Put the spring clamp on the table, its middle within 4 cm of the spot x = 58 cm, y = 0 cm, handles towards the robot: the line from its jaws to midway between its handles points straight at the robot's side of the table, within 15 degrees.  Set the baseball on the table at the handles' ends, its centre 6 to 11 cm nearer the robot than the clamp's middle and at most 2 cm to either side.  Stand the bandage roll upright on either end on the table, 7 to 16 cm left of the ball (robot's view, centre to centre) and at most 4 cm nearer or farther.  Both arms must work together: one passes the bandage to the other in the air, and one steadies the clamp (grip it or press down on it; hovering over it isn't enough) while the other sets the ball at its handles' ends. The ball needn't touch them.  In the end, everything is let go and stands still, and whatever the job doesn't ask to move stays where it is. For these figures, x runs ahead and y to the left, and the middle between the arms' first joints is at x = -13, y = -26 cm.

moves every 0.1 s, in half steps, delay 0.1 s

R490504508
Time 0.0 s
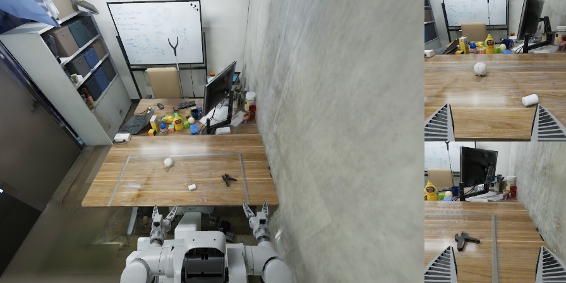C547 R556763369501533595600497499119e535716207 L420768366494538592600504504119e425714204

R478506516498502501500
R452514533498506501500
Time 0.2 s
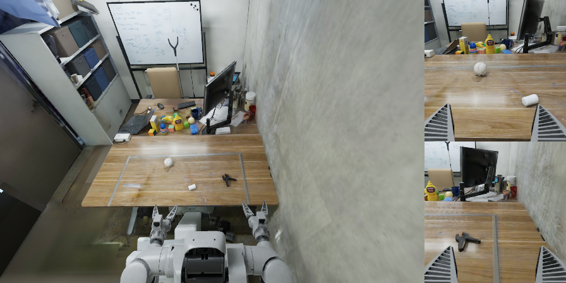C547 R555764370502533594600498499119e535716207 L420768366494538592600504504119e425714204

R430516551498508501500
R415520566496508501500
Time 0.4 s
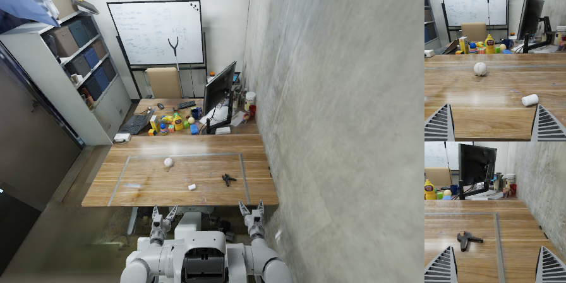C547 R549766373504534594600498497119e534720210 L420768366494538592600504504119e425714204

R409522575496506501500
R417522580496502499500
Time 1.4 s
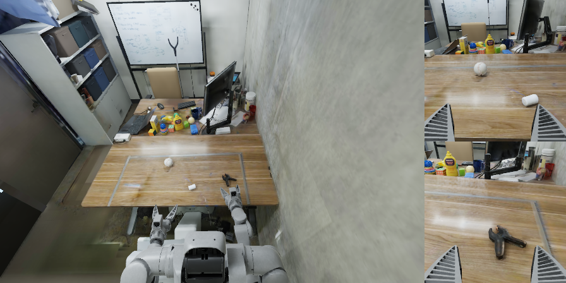C547 R521784407488550586598495517104e534759256 L420768366494538592600504504119e425714204

R522534573484452491493
R535532573484452489488
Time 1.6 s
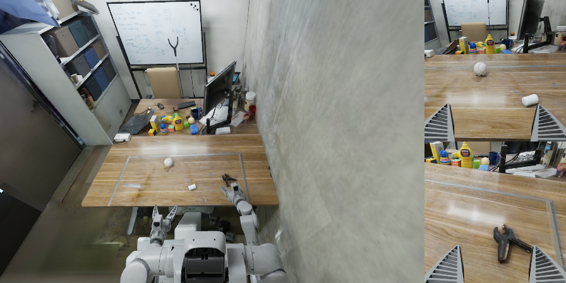C547 R521788413475555579594495533097e545763270 L420768366494538592600504504119e425714204

R539532573485452488492
R544532576485452488488
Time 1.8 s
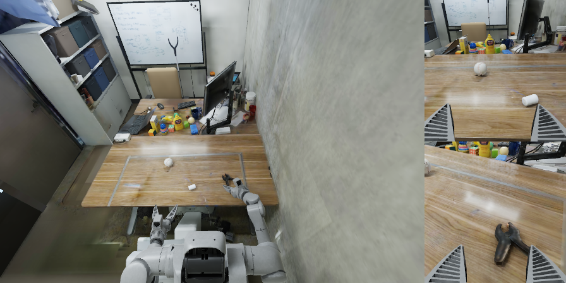C547 R523793418463561570587496550089e559763285 L420768366494538592600504504119e425714204

R549532578485452488493
R546526573488456489491
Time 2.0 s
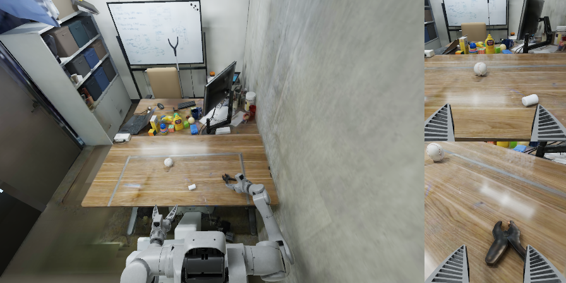C547 R526798424453567558576497565081e571758298 L420768366494538592600504504119e425714204

R546516569491462491495
R535504554494476496495
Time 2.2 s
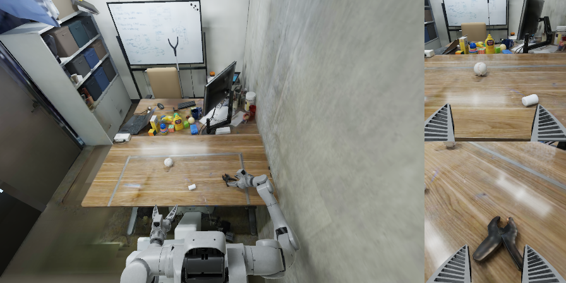C547 R529803430447571546565499576076e577751310 L420768366494538592600504504119e425714204

R525492542499486496500
R507494521499492498500
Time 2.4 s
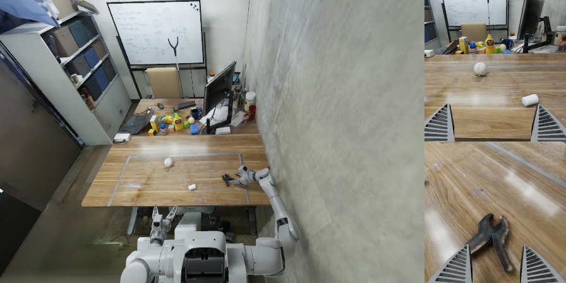C547 R532803434445573541559499581073e579747318 L420768366494538592600504504119e425714204

R504492511
R503496503
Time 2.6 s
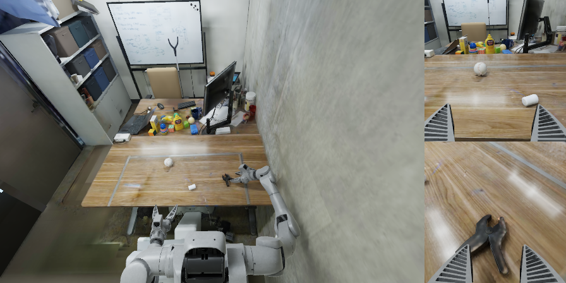C547 R532803436444573539557499582073e579745320 L420768366494538592600504504119e425714204

hold
hold
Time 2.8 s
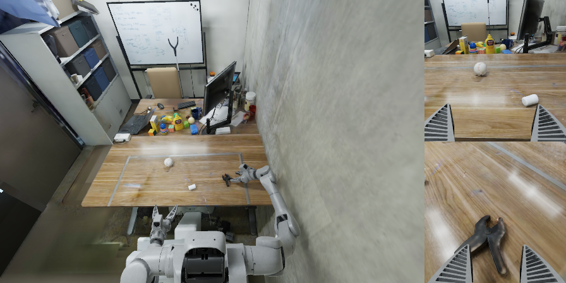C547 R532803436444573539557499582073e579745320 L420768366494538592600504504119e425714204

hold
R500506500500496500493
R501512502499494498493
R504522505499488496484
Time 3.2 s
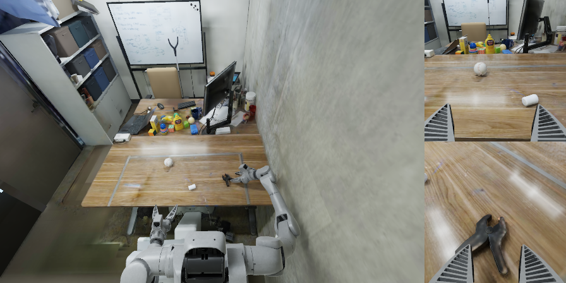C547 R532804436444573538556499583067e579745321 L420768366494538592600504504119e425714204

R503530509499484496488
R504528513499488498492
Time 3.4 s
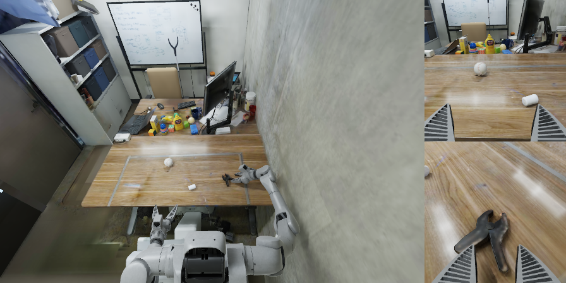C547 R533807435443575535552499586055e579744323 L420768366494538592600504504119e425714204

R502522512500490500500e500480525
R499516509500494500500e508482516
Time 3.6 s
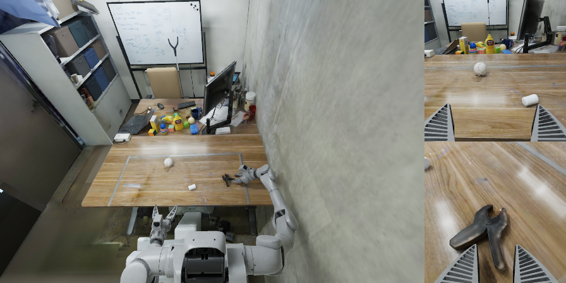C547 R533811436442575531548500588052e578742326 L420768366494538592600504504119e425714204

R509504514
R506496511502500499460
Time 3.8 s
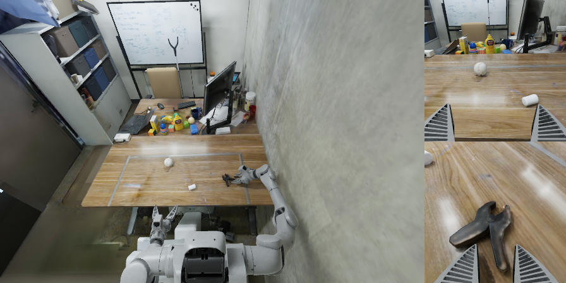C547 R533812436442576530546500589051e578741327 L420768366494538592600504504119e425714204

R499498504500500500460
R499496504500500500468
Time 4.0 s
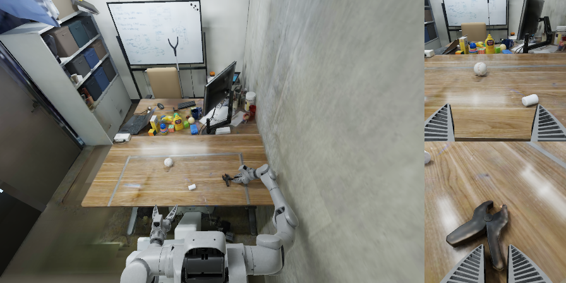C547 R533812437442576530546499589024e578740328 L420768366494538592600504504119e425714204

R498498501500500500485
R498498501500500500486
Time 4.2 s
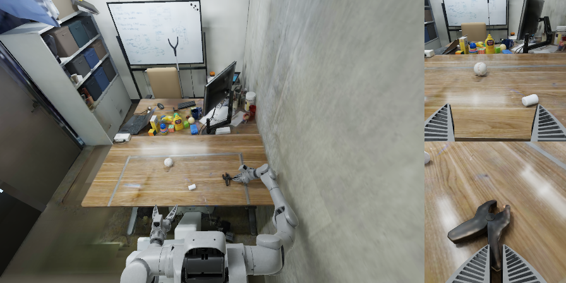C547 R534812437442576531546499589015e578740328 L420768366494538592600504504119e425714204

R498498501501500502486
hold
hold
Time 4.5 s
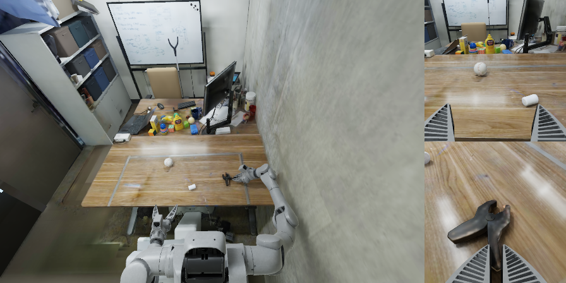C547 R533812437442576531546499589015e578740328 L420768366494538592600504504119e425714204

R494484500500502500490
R490468501500504500490
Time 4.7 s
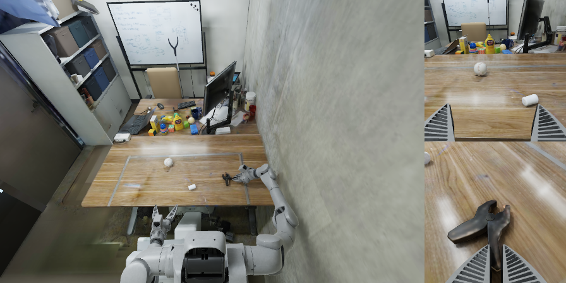C547 R533812437442576531546499589015e578740328 L420768366494538592600504504119e425714204

R459454503500510500490
R430452504500516500490
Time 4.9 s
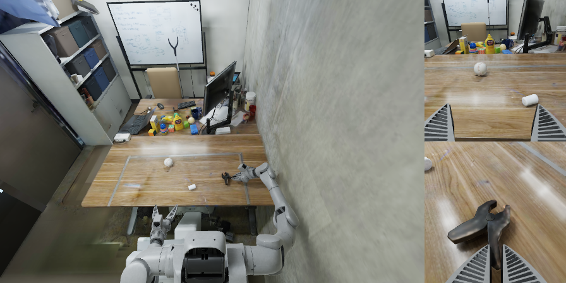C547 R531808438443576532548499588015e579740327 L420768366494538592600504504119e425714204

R392458504501516502490
R375468504501518502490e446520510
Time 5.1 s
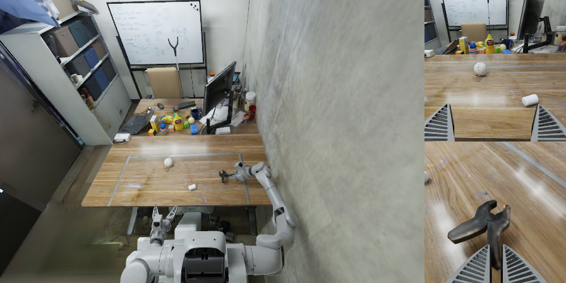C547 R523803439445576535553499585015e577742327 L420768366494538592600504504119e425714204

R365476505500518500490
R361478502498518501490
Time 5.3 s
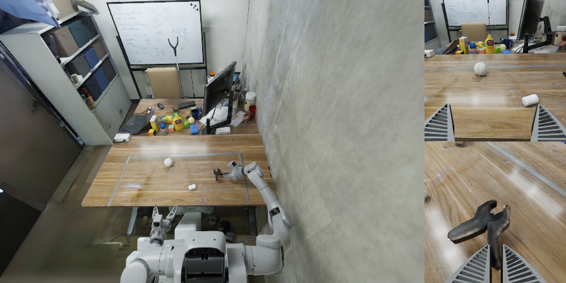C547 R511800439448576539559499581015e571744328 L420768366494538592600504504119e425714204

R360478509501518502490
R359484507501518502490
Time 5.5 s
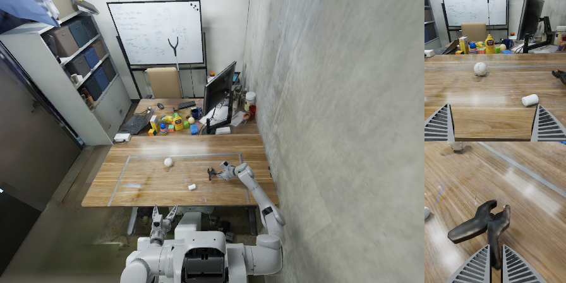C547 R499799440451576542564499577015e562746330 L420768366494538592600504504119e425714204

R356492504501518502490
R354496505501520502490
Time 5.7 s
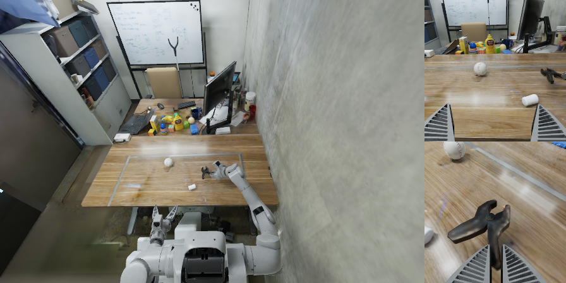C547 R486798441454576546569498572015e550747330 L420768366494538592600504504119e425714204

R353500503499520503490
R352502499497520503490
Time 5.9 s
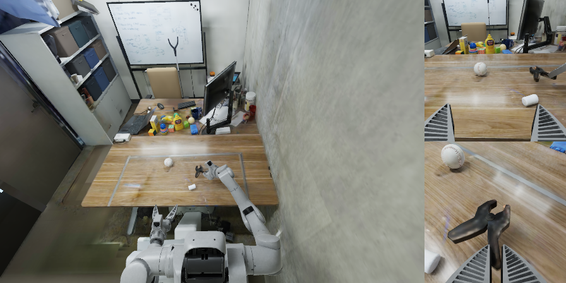C547 R473797443458575550575497566015e535746330 L420768366494538592600504504119e425714204

R355502500497520503490
R349500498499518503490
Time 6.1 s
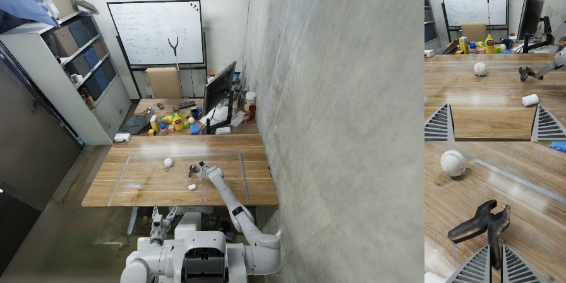C547 R460799443462576553580498560015e521742328 L420768366494538592600504504119e425714204

R361494500501516502490
R373492498501514504490
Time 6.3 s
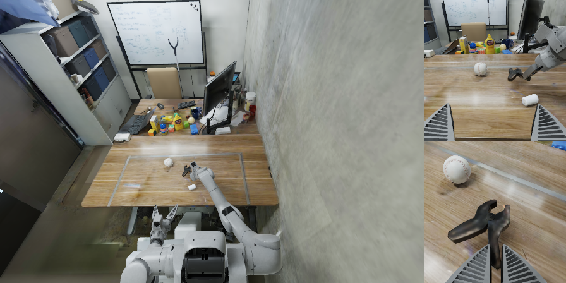C547 R447800444466576555584498554015e509735326 L420768366494538592600504504119e425714204

R412490502501510504490
R460492513502508499490
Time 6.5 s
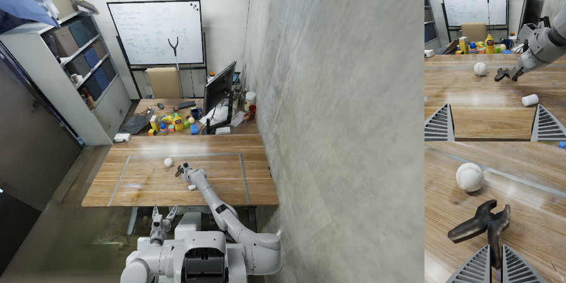C547 R435800443467576556586500551015e503729327 L420768366494538592600504504119e425714204

R487494513
R499494509
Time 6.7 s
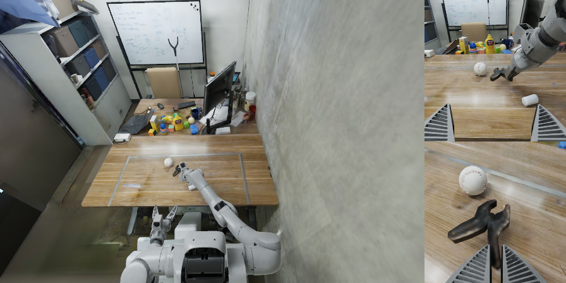C547 R432799443468576557587500549015e502727329 L420768366494538592600504504119e425714204

R501496504
R501498504
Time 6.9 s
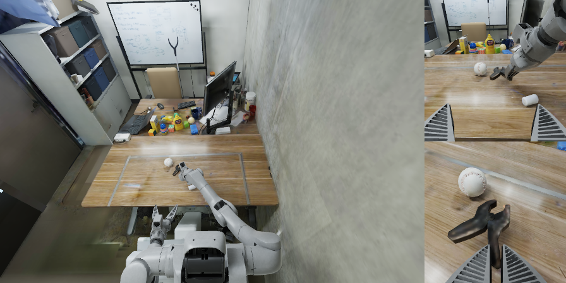C547 R432799444468575557587500549015e502726329 L420768366494538592600504504119e425714204

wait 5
R499518498
R500536494500502500490
R503558491500504500490
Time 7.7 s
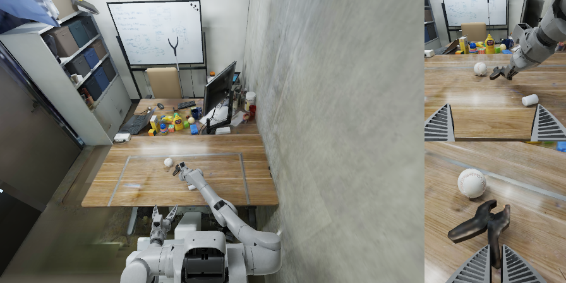C547 R431800444468575558588499548015e502726329 L420768366494538592600504504119e425714204

R504576486497504499490
R505560490e512510504
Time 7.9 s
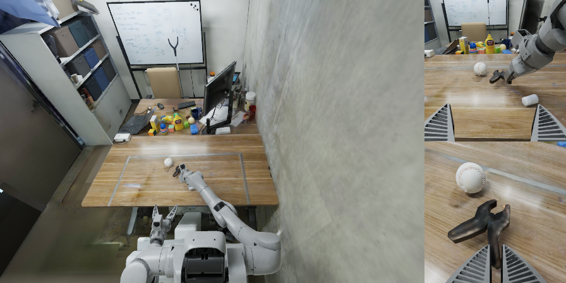C547 R431806444469575559588500547015e502727328 L420768366494538592600504504119e425714204

R503534495e515508508
R513506513504502499526
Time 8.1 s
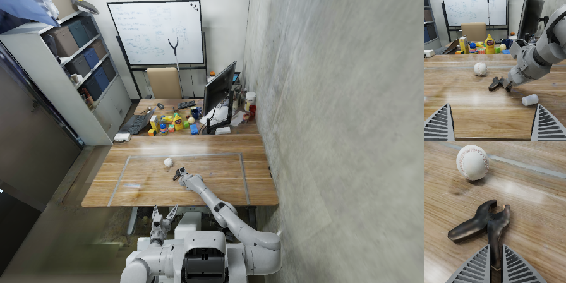C547 R430812441469576557588500547015e503728328 L420768366494538592600504504119e425714204

R509500508502502499526
R501500502500502500523
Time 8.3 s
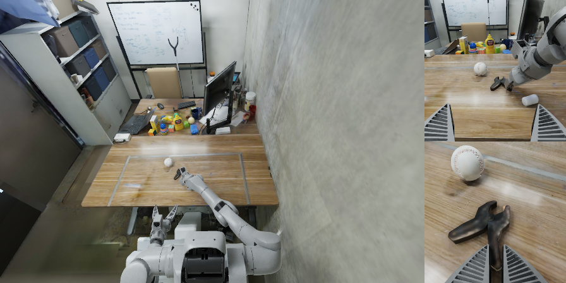C547 R432812443470575558588499547026e504728329 L420768366494538592600504504119e425714204

R501504497500500500505
hold
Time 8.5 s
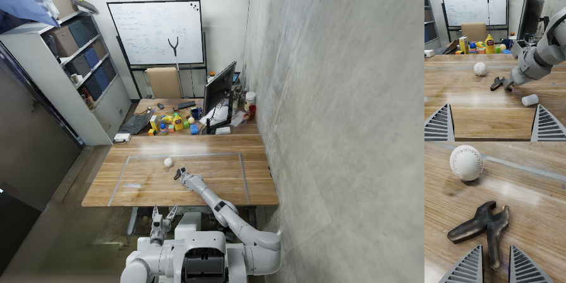C547 R432812443470575559589499546038e504728329 L420768366494538592600504504119e425714204

hold
R501506496
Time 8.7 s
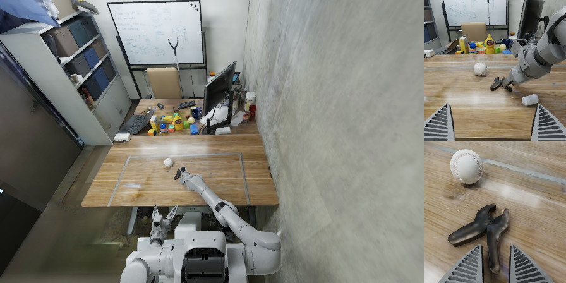C547 R432811443470575559589499546038e504729329 L420768366494538592600504504119e425714204

R501498496
R499490498
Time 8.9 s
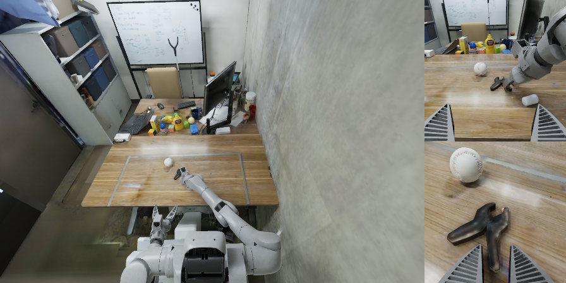C547 R432811443470575559589499546038e504729329 L420768366494538592600504504119e425714204

R500472500
R503460501
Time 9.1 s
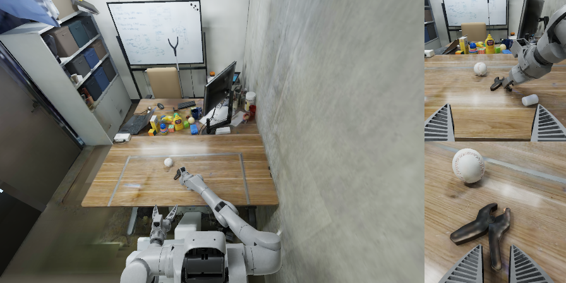C547 R431810443470575559588499547038e504729329 L420768366494538592600504504119e425714204

R508458493501490502505e543528515
R518464484501478502505e571544523
